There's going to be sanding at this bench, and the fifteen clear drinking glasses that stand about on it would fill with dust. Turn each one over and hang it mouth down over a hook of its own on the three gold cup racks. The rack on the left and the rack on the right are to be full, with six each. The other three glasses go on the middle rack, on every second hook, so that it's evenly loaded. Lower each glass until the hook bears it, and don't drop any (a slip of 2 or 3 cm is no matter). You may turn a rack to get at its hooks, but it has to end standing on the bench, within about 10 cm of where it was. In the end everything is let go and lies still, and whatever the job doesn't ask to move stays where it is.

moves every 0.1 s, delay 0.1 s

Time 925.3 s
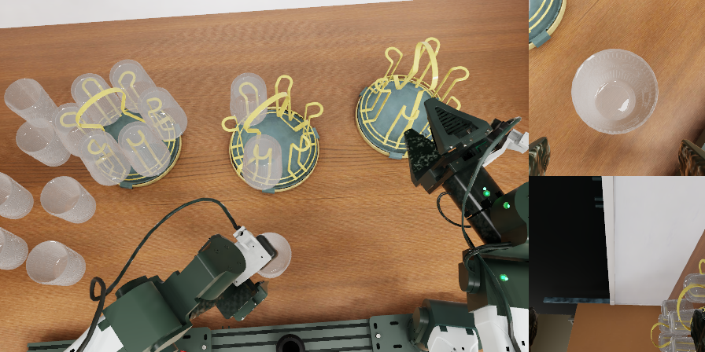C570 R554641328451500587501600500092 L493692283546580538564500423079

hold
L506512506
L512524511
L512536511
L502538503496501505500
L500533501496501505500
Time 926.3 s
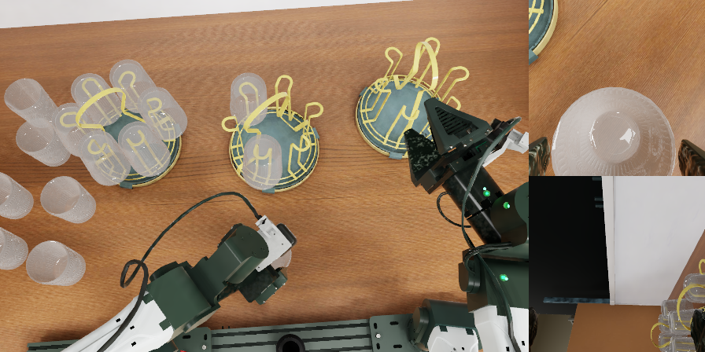C570 R554641328451500587501600500093 L502702291548578540564500423079

L495526496496500504500
L493528495496500505500
L492528494495500505500
L493527495496500505500
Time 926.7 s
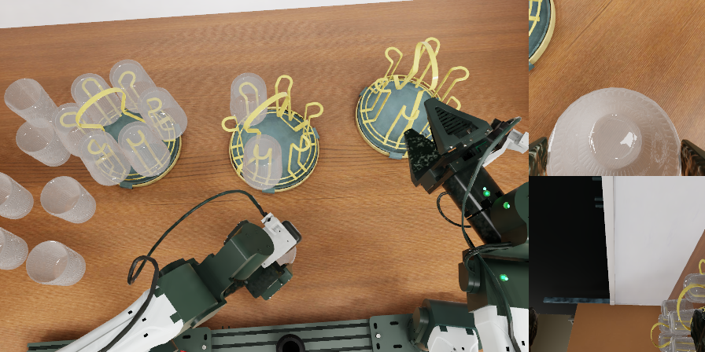C570 R554641328451500587501600500093 L504704292548578540564500423079

L493524495496500504500
L492521494496500504500
L491517493496500504500
L493513494497500503500
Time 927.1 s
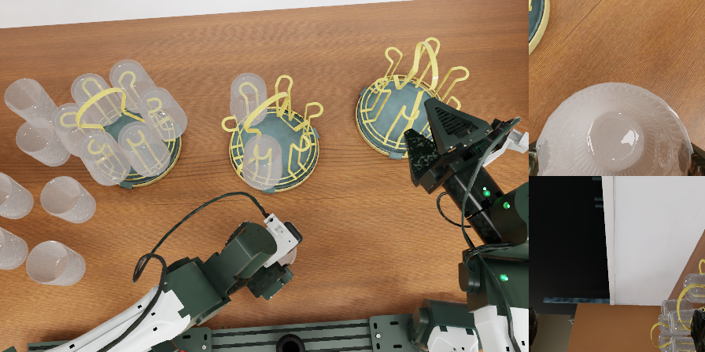C570 R554641328451500587501600500093 L504707293547579539564500423079

L493513495498500503500
L493513495498500503500
L494510496
L497505498
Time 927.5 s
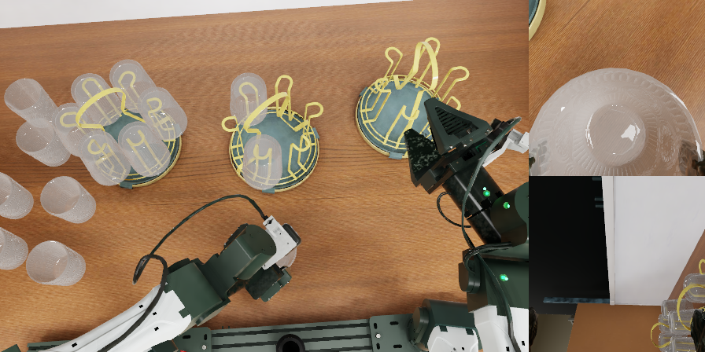C570 R554641328451500587501600500093 L503710292546581538564500423079

L499502499
hold
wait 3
L492484493
L484468487
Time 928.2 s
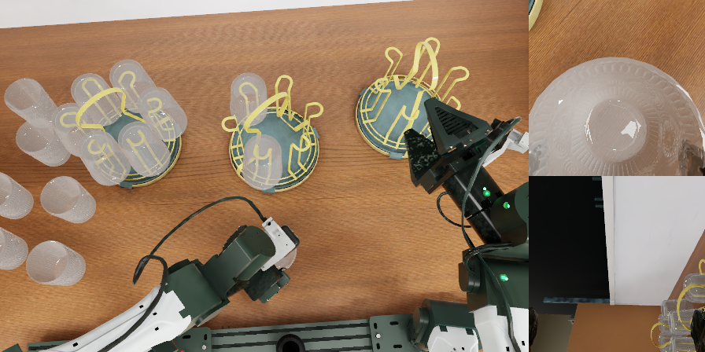C570 R554641328451500587501600500093 L502711290544582537564500423079

L482449486502500497500
L490436491505500493500
L499448498505500493500
L505465503504500495500
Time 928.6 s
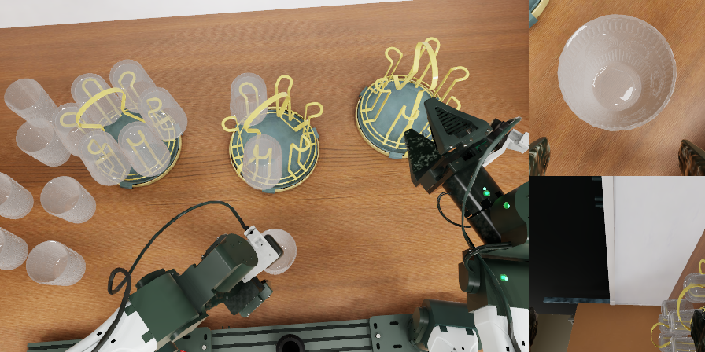C570 R554641328451500587501600500093 L494700284542583535564500423079

L505481504502500497500
L503488502
L503489501
L502489501
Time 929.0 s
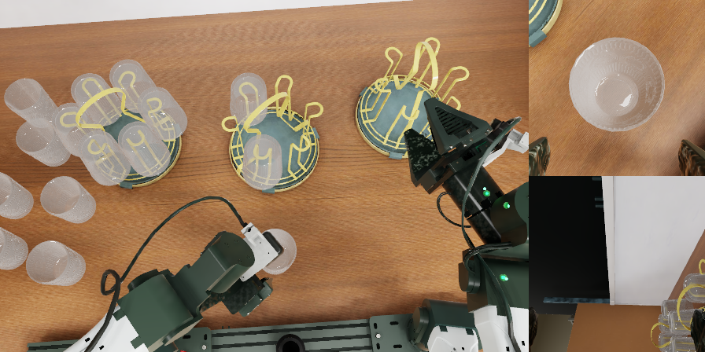C570 R554641328451500587501600500093 L495696285544582537564500423079

L502489502
L503489502
L503490502
L501494501
L500498500
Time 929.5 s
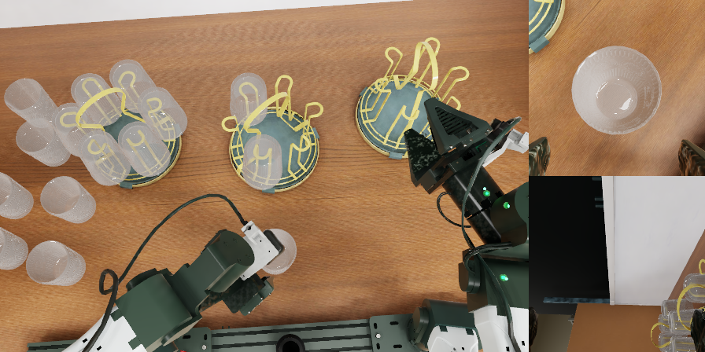C570 R554641328451500587501600500093 L496693285545581538564500423079

hold
hold
L507511505
L513523510
L515534512
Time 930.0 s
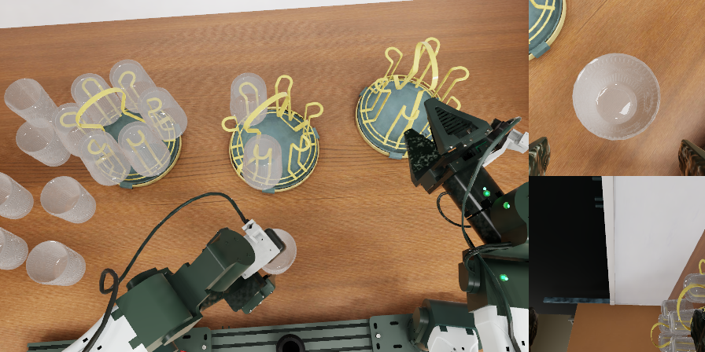C570 R554641328451500587501600500093 L498692287547579540564500423079

L505537504496500504500
L502534501496500505500
L504527503498500502500
L503528502497500503500
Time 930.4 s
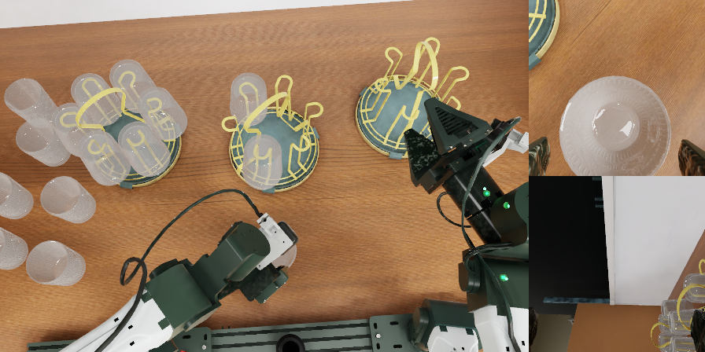C570 R554641328451500587501600500093 L503700291547579539564500423079

L500528500497500503500
L499524500497500503500
L497524498497500504500
L496526497496500504500
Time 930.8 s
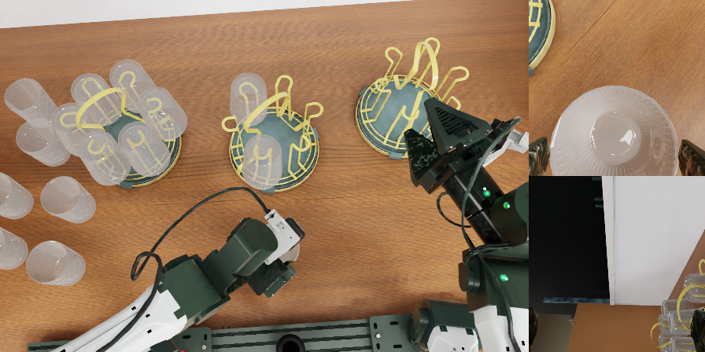C570 R554641328451500587501600500093 L505703293548578540564500423079

L496525497497500504500
L495525496497500504500
L495523496497500504500
L495518496497500503500
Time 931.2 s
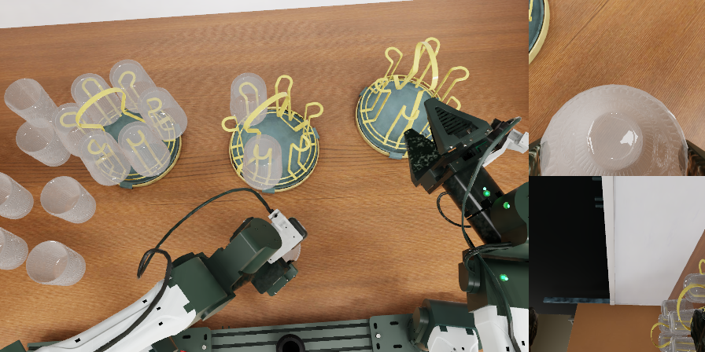C570 R554641328451500587501600500093 L506706294547579539564500423079

L494515496498500503500
L494513496498500503500
L494513496498500502500
L494513496498500502500
L494513496498500503500
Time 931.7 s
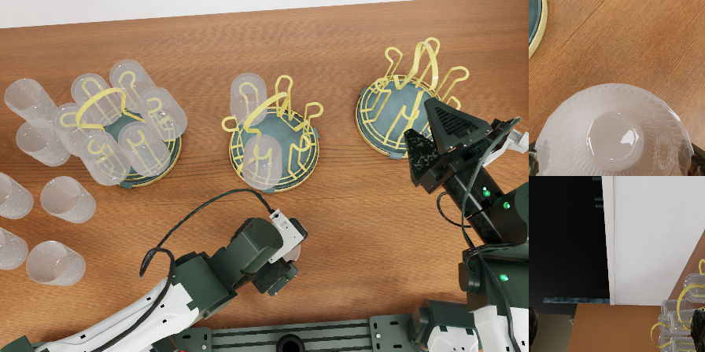C570 R554641328451500587501600500093 L506708294547579539564500423079

L495510496498500502500
L497505498
L499502499
hold
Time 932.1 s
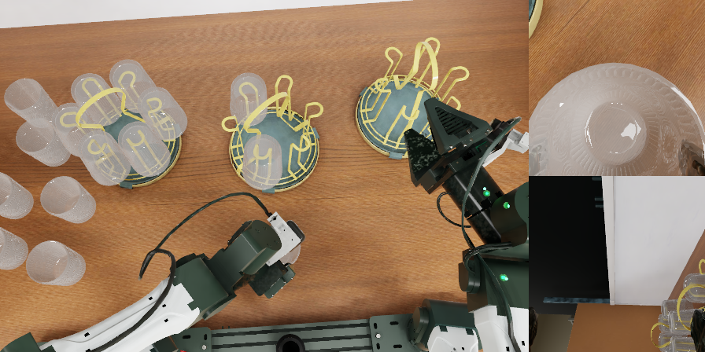C570 R554641328451500587501600500093 L505710293545581537564500423079

hold
hold
L500500500500501500460
L500500500500500500460
L500500500500500500460
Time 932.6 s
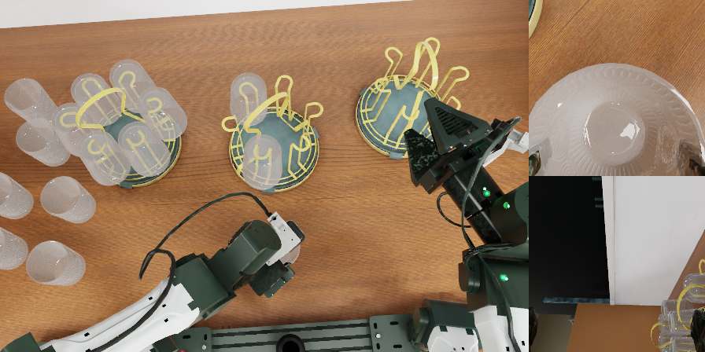C570 R554641328451500587501600500093 L505710293545581537564499423077

L500500500500500500460
L500500500500500500460
R504503508499498493500 L500486500
R507506517498496487500 L499471500
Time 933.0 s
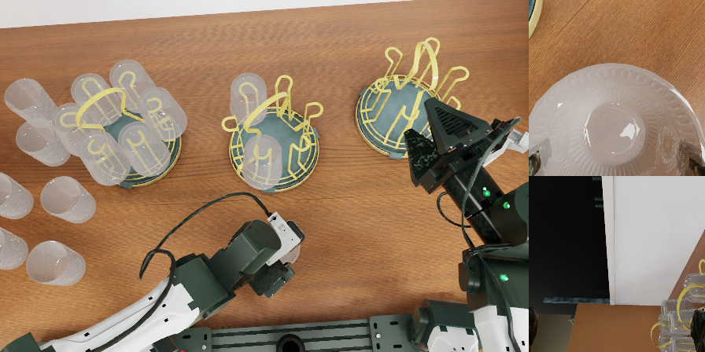C570 R554642328451500587501600500093 L505710293545581537564499423077

R508505520499495483500 L501456501499499497490
R505499515502494482500 L507443506501498491490
R503496510503494483500 L514436511503497486490
R504493511504493482500 L513434510502495482490
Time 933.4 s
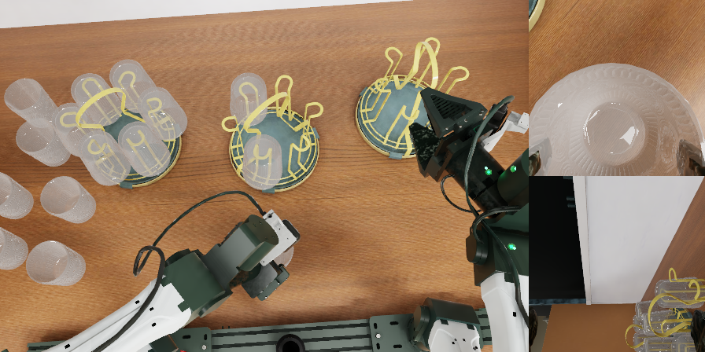C570 R557648336449515585515598492093 L502701291543584533565497424077

R506496513504493480500 L510436507498493479490
R505496510504494483500 L509447505498493482490
R505496511505494482500 L510446504497493479490
R506496513504494480500 L509444503495492477490
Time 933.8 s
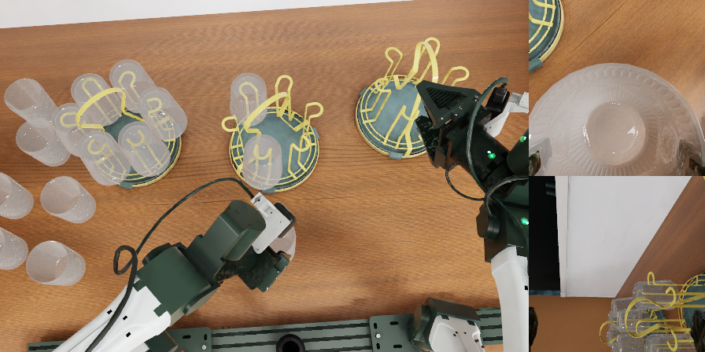C570 R558650339447524581529595491093 L503691293551579534569486429077

R508498516503493478500 L507439504494490475490
R509499516504493476500 L508435504494490473490
R510498517504493476500 L507437504493491473490
R510499517504494475500 L505440503492491473490
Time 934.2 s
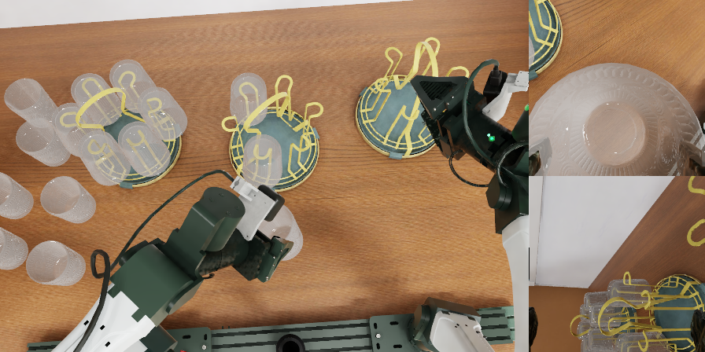C570 R560653344446538575548587490093 L503677295563569536572465441077

R511500518504494475500 L505441503492491473490
R511501518504494475500 L505441502492492472490
R511502519503494475500 L504440505493492472490
R510503518503493475500 L503439506494492472490
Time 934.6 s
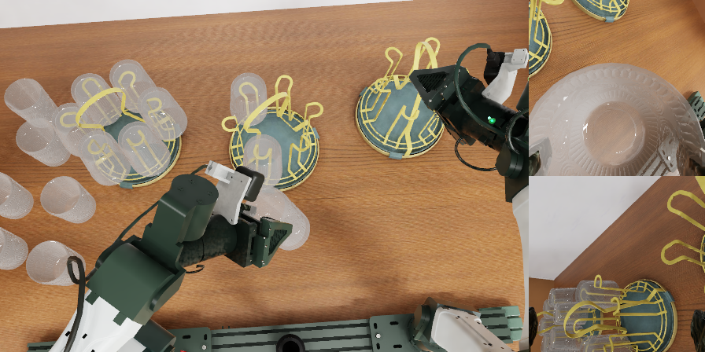C570 R563656348451549572564576492093 L503668298571559538570446453077

R509504518502493475500 L502441508494492472490
R509504518502493475500 L501442509493492473490
R509504519501493475500 L499446513493492473490
R510505518501493475500 L498448516493493473490
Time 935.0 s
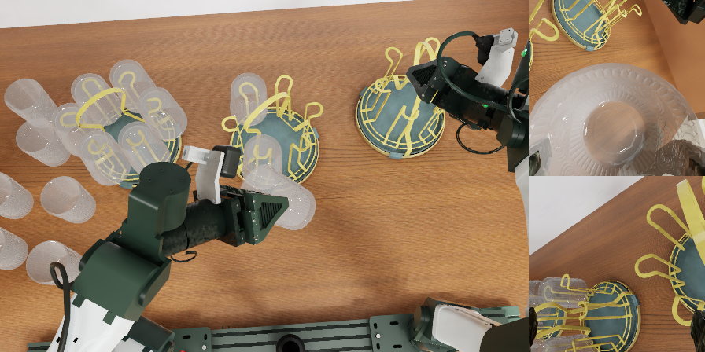C570 R565659353459562567581558496093 L502656304579542545558425468077

R511506519501493475500 L497456519492493474490
R511506519500494475500 L497465521490494475490
R511507519499494475500 L496473524489494475490
R511508519499494475500 L495483526487494476490
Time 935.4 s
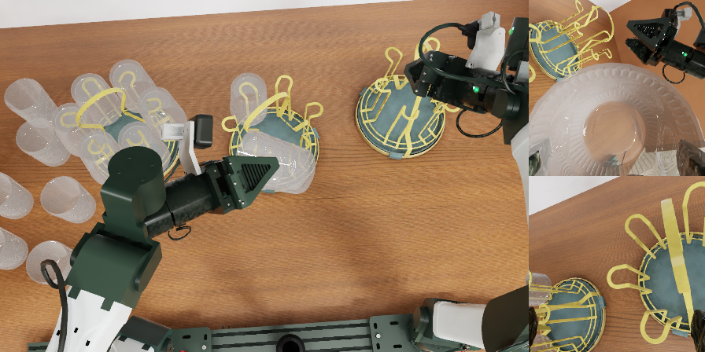C570 R567663358468571563591541501093 L500646313582525552542413474077

R512509520499494476500 L496493529485494476490
R513510520499494476500 L496496532484493476490
R513511521499494477500 L498497535484493477490
R512511520498495478500 L499496535485493479490
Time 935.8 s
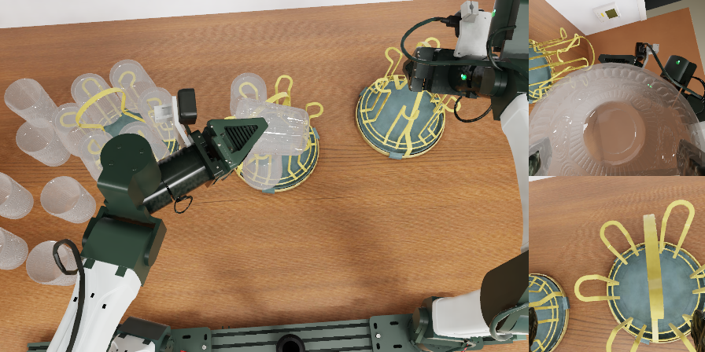C570 R570667364480578560598520506093 L499644325581510558522404485077

R510509516498496482500 L500496529488494483490
R509509514499497487500 L500495526491494487490
R508508513500498491500 L501493523494495491490
R506507513501499494500 L502491522496496493490
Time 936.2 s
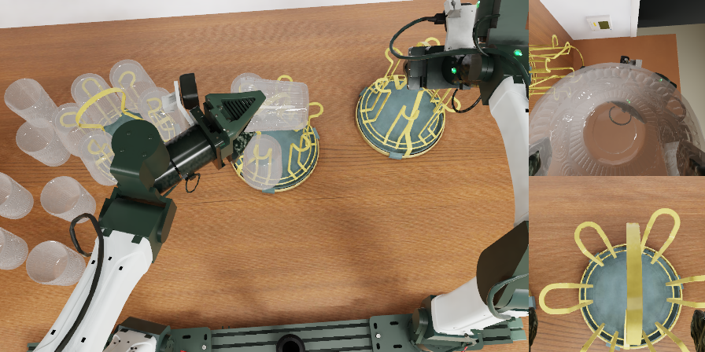C570 R573673368490582556599505511093 L500647335579505561507400498077

R505505514501499496500 L503485519499496494490
R504504512501499497500 L503477516503497495490
R503503511501499497500 L502472514505497495490
R503502510502500497500 L502471513506497496490
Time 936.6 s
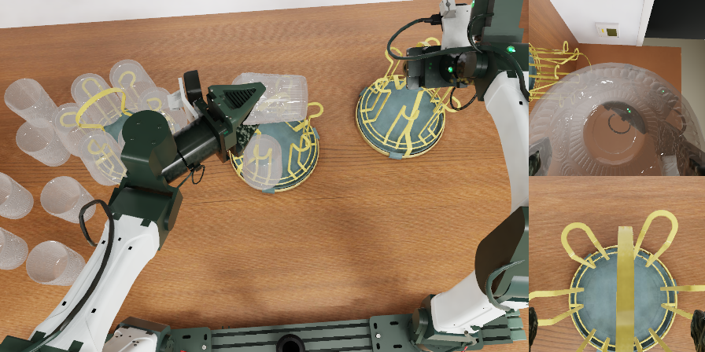C570 R574675370491582556599503512093 L500650339578506562504400504077

R504501510502500497500 L503473513505497496490
R504503509 L503474513505497496490
R503505508 L503474512505498496490
R503503507 L503474508505498496490
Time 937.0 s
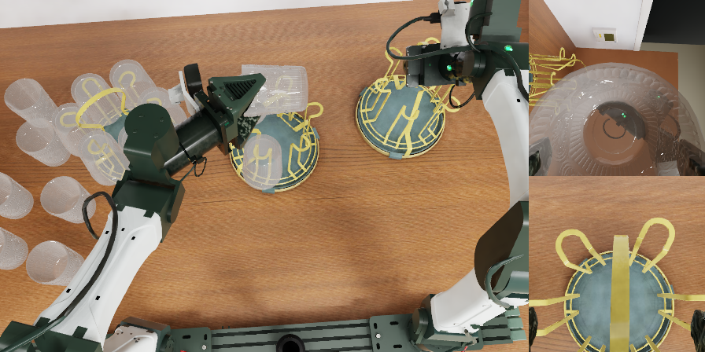C570 R574676372492582557599501512093 L500650343577505564503400505077

R502501505 L503473506506499497490
R502499505 L503473504506499497490
R502499504 L503473503506499497490
R502499504 L503473503506499497490
R502499504 L503474503506499497490
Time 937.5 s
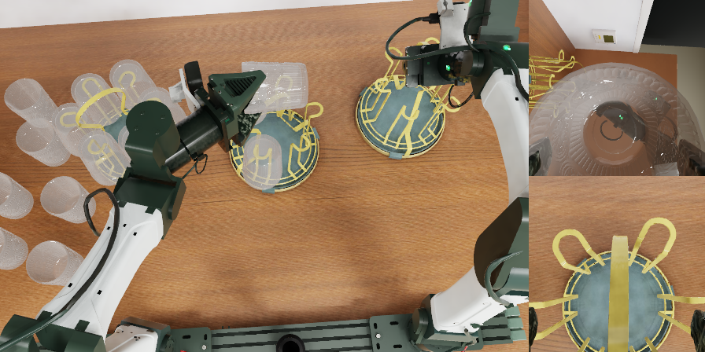C570 R574677373492582557599501512093 L500649344577505564502400505077

R502499504 L502478502505499498490
R502498503 L502488501
R501497502 L501495500
R500498501 L500498499
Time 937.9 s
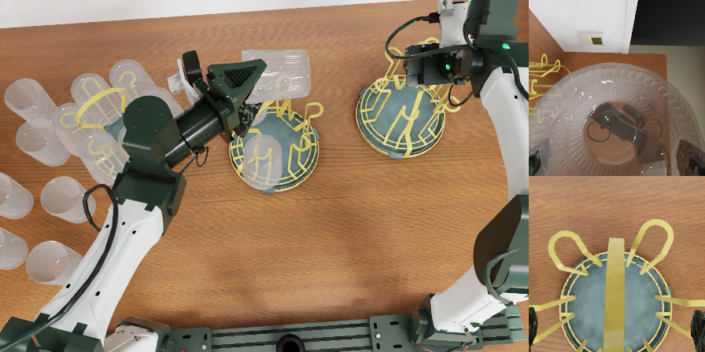C570 R575677373493582557599500512093 L501643345576500565500400500077

R500498501
hold
hold
hold
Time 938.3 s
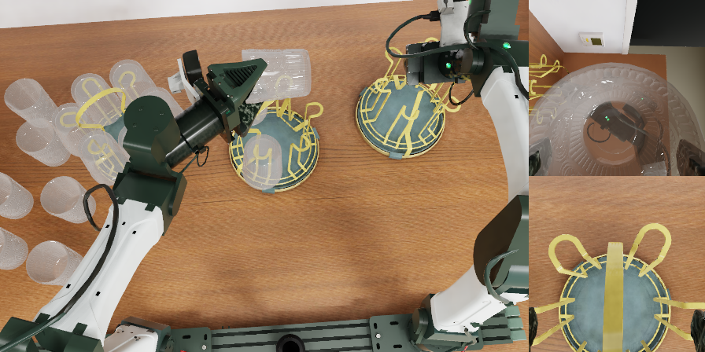C570 R575676374493581558599500512093 L501643345576500565500400500077

hold
hold
L500498499
L500498499
L500498499
L500498499
L500498499
L500498499
L500498499
L500498499
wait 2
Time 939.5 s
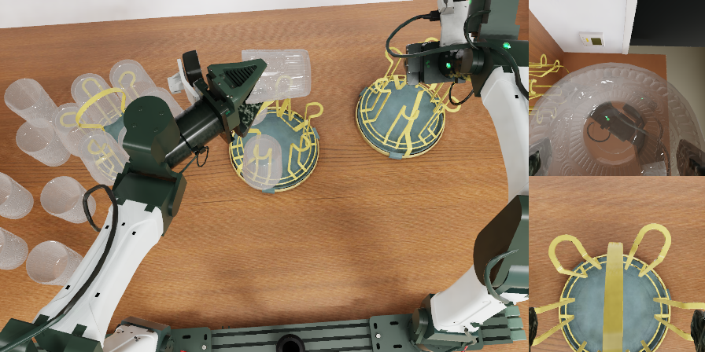C570 R575676374493581558599500512093 L501643345576500565500400500077

hold
hold
R500501500499500500460
R500501500499500500460
R500500500500500500460
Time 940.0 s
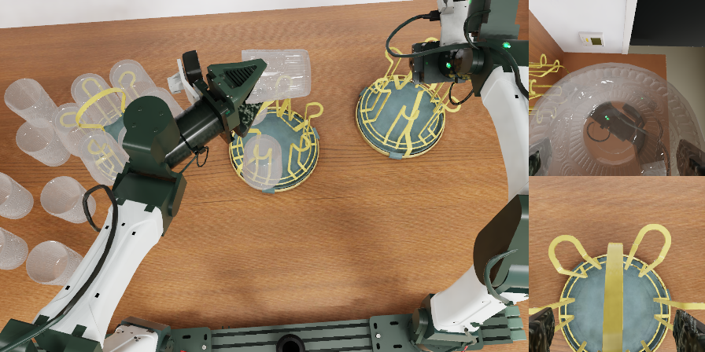C570 R575677374493582557599500512054 L501643344576500565500400500077

R500499499500500500460
R500499499500500500460
R500500499500500500477
hold
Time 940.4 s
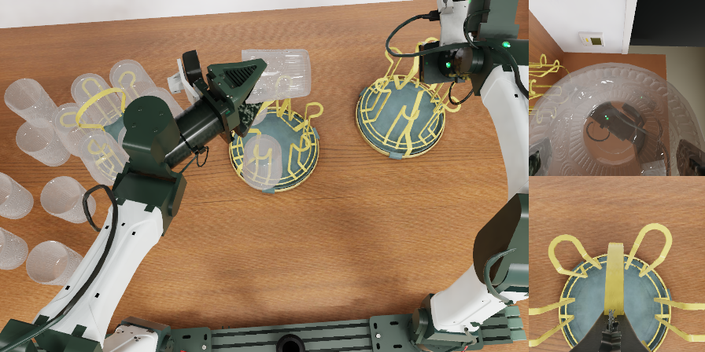C570 R575677374493582557599500512004 L501643344576500565500400500077

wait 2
R501499499500508500496
R502499499500515500496
R504499499500523500496
R507499498501527500496
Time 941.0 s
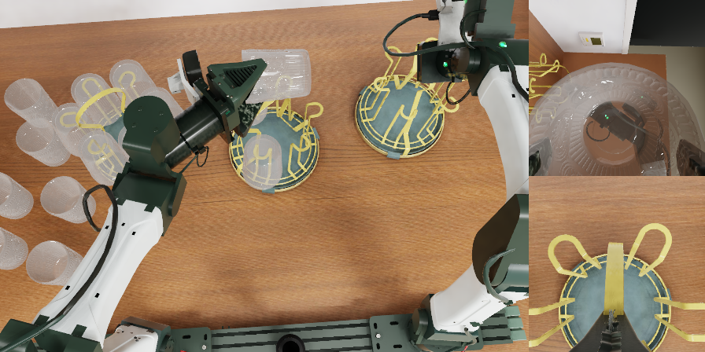C570 R574677374496582557600500507004 L501643344576500565500400500077

R510499497501530500496
R512500496501531499496
R512499496501531499496
R511499496501531500496
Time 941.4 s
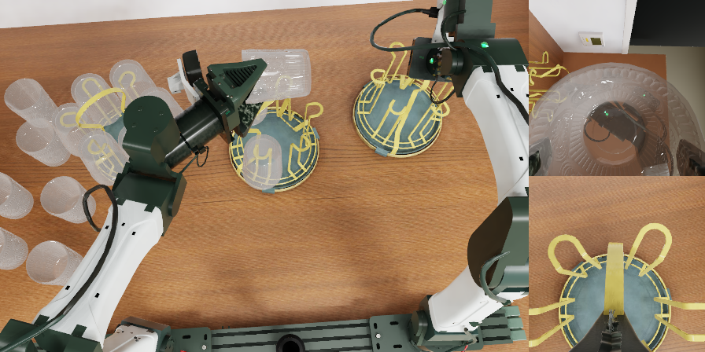C570 R574677374512582556598499480004 L501643344576500565500400500077

R511499497501532500496
R511499499501532499496
R511499499501532499496
R511499499502531499496
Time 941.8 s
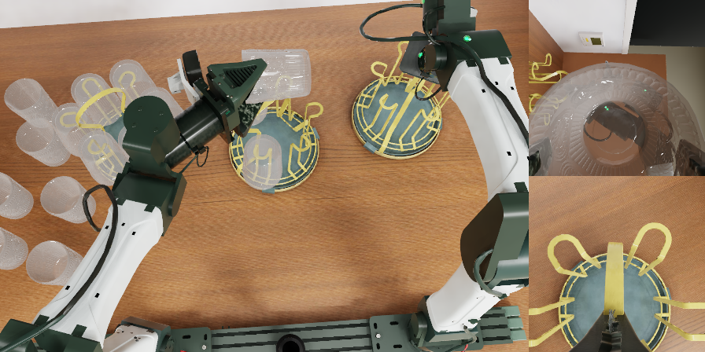C570 R575677373524583551591499458004 L501643344576500565500400500077

R511500498503531499496
R511500498503531498496
R510500498503531498496
R509499499503531498496
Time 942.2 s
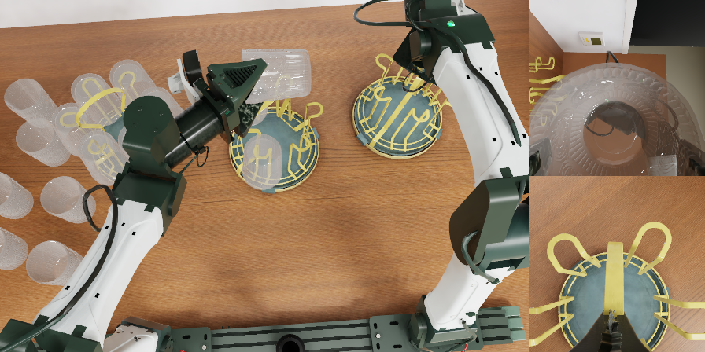C570 R576677373538583540574498433004 L501643344576500565500400500077

R508499500504523498496
R507499501504515498496
R507499500503509498496
R505499501502506498496
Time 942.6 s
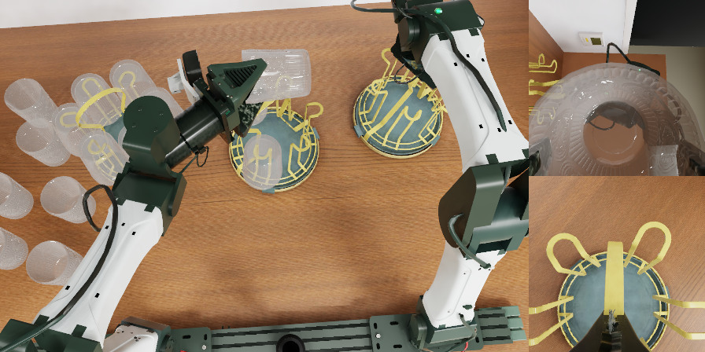C570 R577677372544583534563498422004 L501643344576500565500400500077

R505499502502504498496
R504499502502504498496
R504499502502503498496
R504499502502503498496
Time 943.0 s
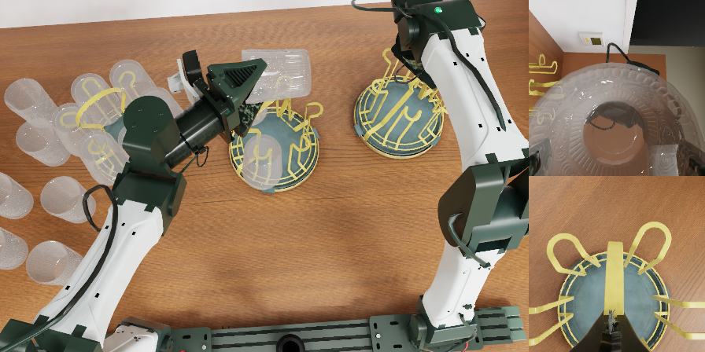C570 R577677372545583533561499421004 L501643344576500565500400500077

R504499501501502498496
R503499501
R502499501
hold
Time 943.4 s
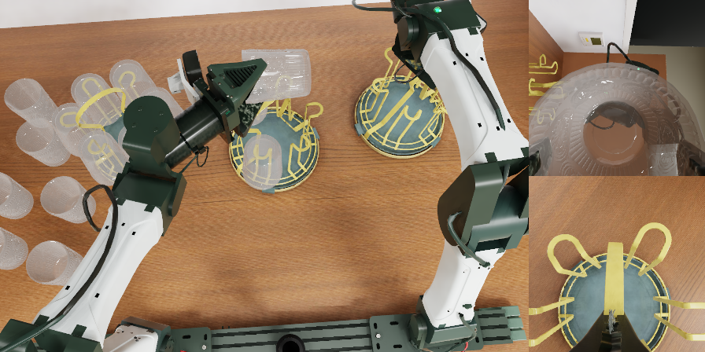C570 R577677372546582533559499420004 L501643344576500565500400500077

hold
hold
R501499501500499499540
R501499501500499499540
R498500500500499501540
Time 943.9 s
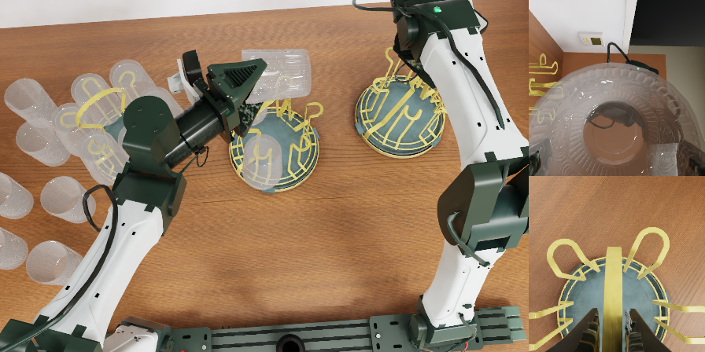C570 R579676372549580534558498419042 L501643344576500565500400500077

R496502499499498502540
R495503499499498503540
R496502499499498503522
R496502499499498503507
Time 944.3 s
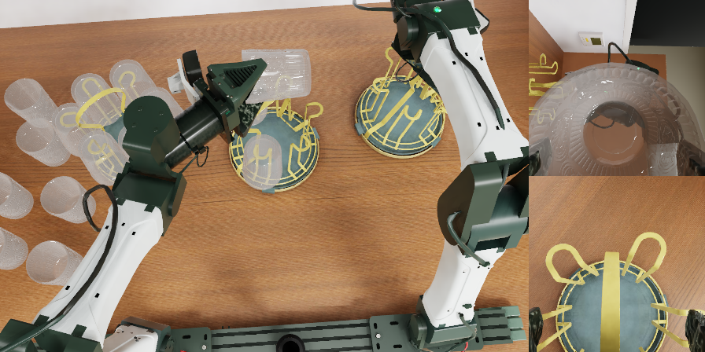C570 R579676373550580534558498419089 L501643344576500565500400500077

R496502499
R497501499
hold
R491484492501498504500
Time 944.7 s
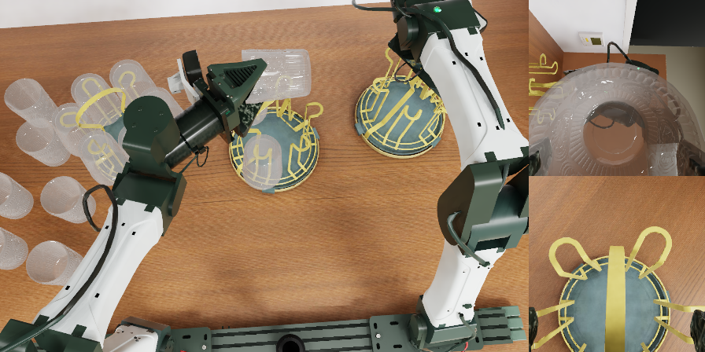C570 R578677373547581534560499420092 L501643344576500565500400500077

R482468484502497508500
R475460480506494513500
R470454481513491519500
R470457478514490522500
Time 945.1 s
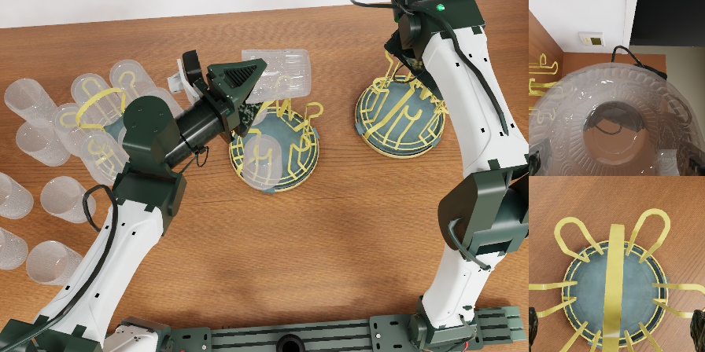C570 R573672369539585535563503422092 L501643344576500565500400500077

R471469475511488522500
R471483476508487522500
R471490477506486522500
R471490477506486522500
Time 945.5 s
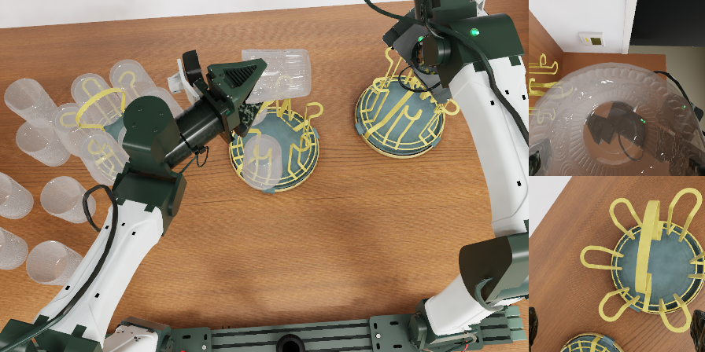C570 R563660363512584553567533434092 L501643344576500565500400500077

R474487477507486523500
R474486477508486523500
R473487477508486523500
R472488476507485523500
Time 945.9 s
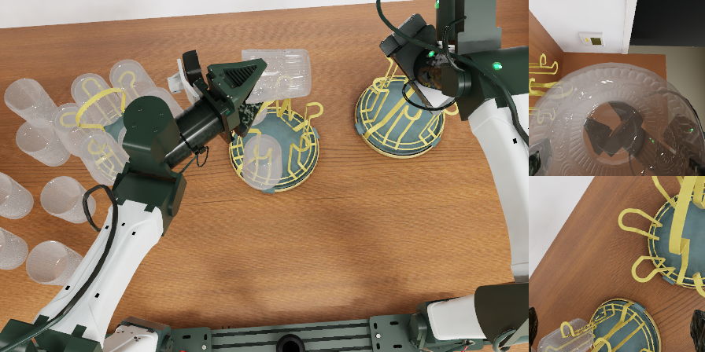C570 R556655359489578561566552445092 L501643344576500565500400500077

R472489476507485524500
R472489476507485524500
R472489475507486524500
R472489475506486524500
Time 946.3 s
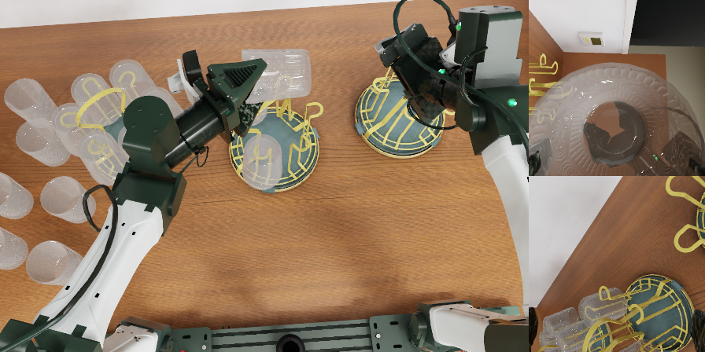C570 R548650354462564567558573463092 L501643344576500565500400500077

R472489475505486524500
R472489475505486524500
R471490474505486525500
R471491473504486525500
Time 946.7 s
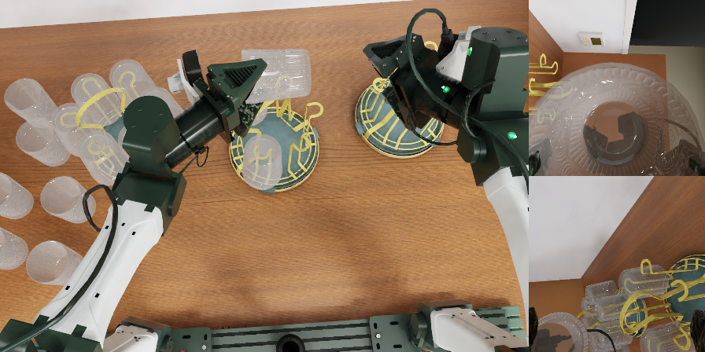C570 R541646350443547567546586479092 L501643344576500565500400500077

R470492473502485524500
R467493474501485524500
R465494476501485524500
R459499481499484523500
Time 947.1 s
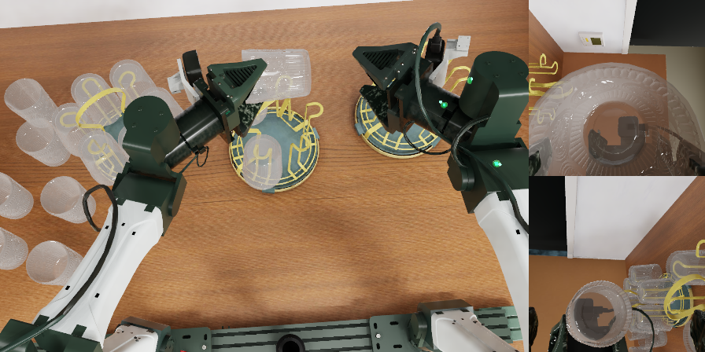C570 R533640346426522564526597497092 L501643344576500565500400500077

R459503487497485522500
R471510491493489516500
R477521500488494509500
R480520505489497505500
